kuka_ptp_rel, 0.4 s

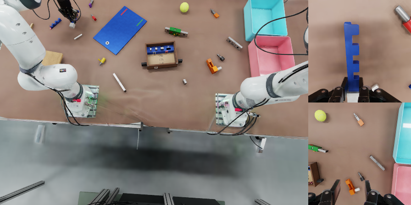R joints -1 -4 1 -99 8 93 -2, 531 -487 430, -5 15 -99, 3 -99 -15, 44. L joints 14 30 -2 -106 5 120 16, 547 649 63, -27 2 -96, -14 -99 2, 20. Camera -246 9 1035, 22 1 -98, 6 -100 0

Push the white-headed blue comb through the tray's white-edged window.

R: PTP_REL {A1 1.42, A2 -0.55, A3 1.12, A4 -4.83, A5 4.26, A6 4.86, A7 -0.53}
R: GRIP(43.8)
L: PTP_REL {A1 -0.64, A2 -1.92, A3 -2.53, A4 -2.67, A5 -4.19, A6 1.47, A7 -1.89}
L: GRIP(0.1)
